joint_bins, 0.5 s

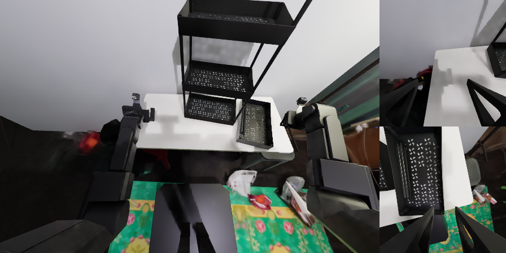R joints -12 27 -12 -78 -23 0 81, 526 -464 162, 25 -7 -97, -28 -96 0, 42. L joints 7 -10 -1 86 0 1 -34, 615 278 176, 85 10 -52, 2 -99 -16, 99. Torso joints 21. Base. Camera 218 26 685, 50 0 -87, 0 -100 0

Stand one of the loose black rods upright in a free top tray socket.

128 128 128 128 128 128 128 106 128 128 128 128 128 128 128 252 128 147 132 129
